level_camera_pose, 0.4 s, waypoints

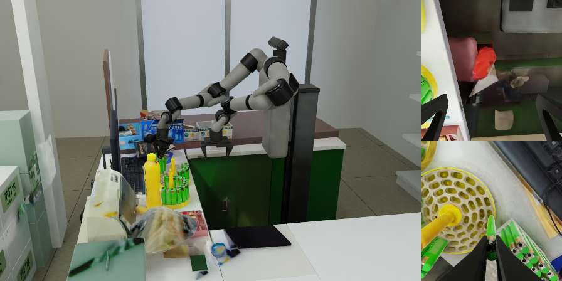R -237 709 1729, -11 98 -19, -85 1 53, 9. L 27 676 1623, 3 100 -1, 99 -3 12, 89. Camera 830, 0 34 94, 100 0 0
R441677682489598481415501553009 L507669656503600499599497512089

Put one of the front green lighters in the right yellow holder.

R441677681489597480414501552002
